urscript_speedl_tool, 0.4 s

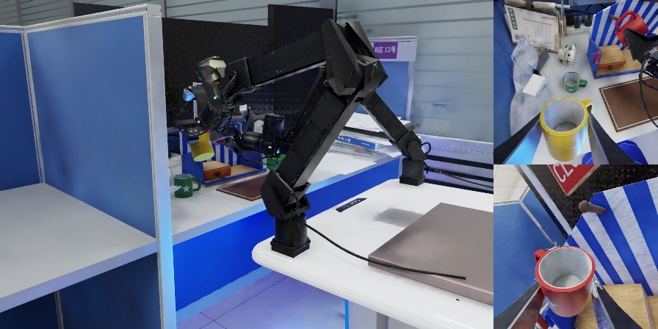R -92 223 1237, -91 -11 40, 27 56 78, 52. L -113 190 983, -40 64 66, 85 0 52, 52. Camera 365, 0 25 97, 100 0 0

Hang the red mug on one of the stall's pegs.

speedl(in_tool([-0.009, 0.016, 0.031, 0.00, 0.00, 0.00]), a=5) # right
rq_move(141) # right
speedl(in_tool([0.000, 0.000, 0.000, 0.00, 0.00, 0.00]), a=5) # left
rq_move(142) # left
